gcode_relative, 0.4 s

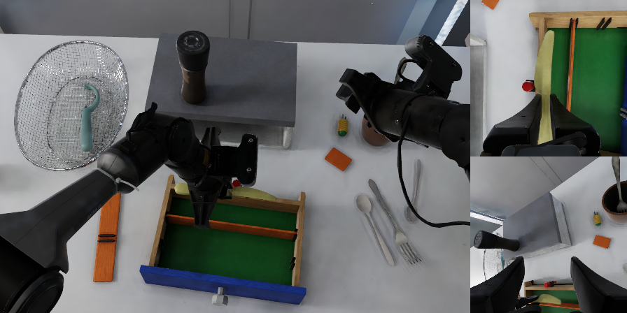R 424 -179 283, 65 33 -69, -20 -79 -58, 54. L 354 13 114, 10 -37 -93, -99 6 -13, 11. Camera 5 7 861, 49 -1 -87, 2 -100 3

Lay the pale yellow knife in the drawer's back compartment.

T2 G91 G1 X-2.1 Y-4.4 Z-42.0 A0.0 B0.2 C-1.3 S0.0
